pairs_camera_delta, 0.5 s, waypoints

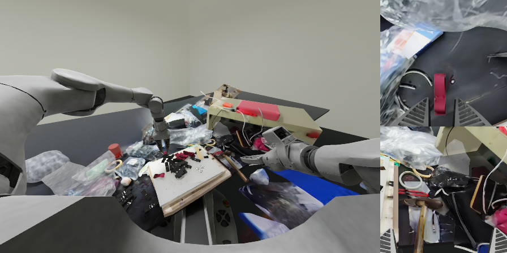R 296 119 489, -1 17 99, 88 -46 8, 119. L -178 165 743, 1 86 52, 99 -9 12, 30. Base. Camera 573, 0 -86 -51

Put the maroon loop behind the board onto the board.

R: position x=+0 y=+0 z=+0 rotation rx=-0.1 ry=+0.0 rz=+0.0 | L: position x=-2 y=+5 z=+3 rotation rx=+0.2 ry=+0.3 rz=+0.3 grip=+2 | base forward=+0 left=+0 turn_left=+0.0
